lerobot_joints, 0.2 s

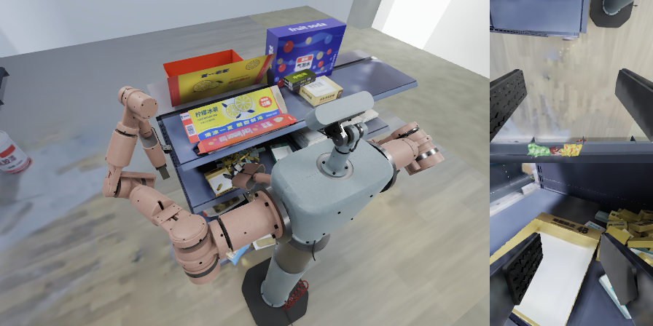R joints -70 105 28 -88 -28 60 41, 458 116 75, 79 41 -46, 47 -88 3, 52. L joints -157 -67 124 -104 -76 137 22, 423 408 305, -2 -2 -100, -100 -6 2, 82. Camera -227 369 1003, 58 -29 -76, -45 -89 0
{"right_j1.pos": -69.9, "right_j2.pos": 104.7, "right_j3.pos": 28.2, "right_j4.pos": -87.5, "right_j5.pos": -28.3, "right_j6.pos": 60.1, "right_j7.pos": 40.8, "right_grip.pos": 64, "left_j1.pos": -157.0, "left_j2.pos": -67.1, "left_j3.pos": 124.4, "left_j4.pos": -103.9, "left_j5.pos": -75.6, "left_j6.pos": 137.3, "left_j7.pos": 22.4, "left_grip.pos": 100}

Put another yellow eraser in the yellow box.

{"right_j1.pos": -67.9, "right_j2.pos": 103.8, "right_j3.pos": 28.8, "right_j4.pos": -89.6, "right_j5.pos": -30.1, "right_j6.pos": 67.4, "right_j7.pos": 37.4, "right_grip.pos": 85, "left_j1.pos": -157.0, "left_j2.pos": -67.1, "left_j3.pos": 124.4, "left_j4.pos": -103.9, "left_j5.pos": -75.6, "left_j6.pos": 137.3, "left_j7.pos": 22.4, "left_grip.pos": 99}
